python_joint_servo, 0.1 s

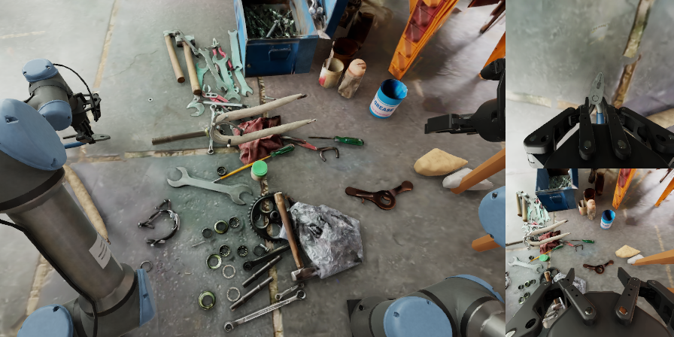R joints -73 -53 -113 -76 82 16, 370 -447 389, 48 0 -88, -1 -100 -1, 87. L joints -66 -119 -99 -52 90 97, 610 522 2, -1 0 -100, -96 -29 1, 27. Camera 12 -6 880, 47 -4 -88, -2 -100 4
right.servo_j([-1.272, -0.933, -1.972, -1.330, 1.439, 0.271])
right.gripper.move(0.087)
left.servo_j([-1.146, -2.079, -1.733, -0.907, 1.572, 1.693])
left.gripper.move(0.027)

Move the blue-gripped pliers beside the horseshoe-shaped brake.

left.servo_j([-1.162, -2.062, -1.720, -0.933, 1.572, 1.675])
left.gripper.move(0.000)
